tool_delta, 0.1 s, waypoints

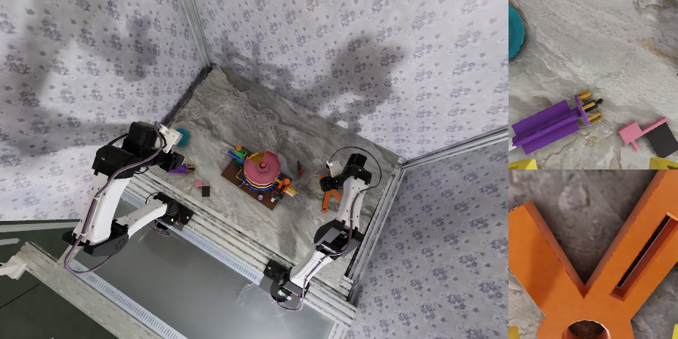R 368 914 139, 0 100 2, 98 0 22, 67. L -297 689 214, 19 92 34, 88 -1 -47, 48. Camera 942, 0 97 23, 100 0 0

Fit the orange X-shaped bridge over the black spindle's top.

R494496515501497500501 L501500499500502501499
